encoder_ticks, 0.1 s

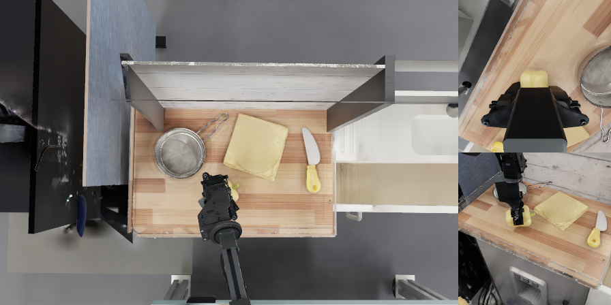R joints 15 17 24 0 51 -111, 295 74 38, -3 -3 -100, 82 58 -4, 40. Camera 323 63 1051, 5 0 -100, 2 -100 0
2217,2236,2319,2048,2633,782,40

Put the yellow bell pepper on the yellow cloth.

2217,2191,2316,2048,2657,781,0
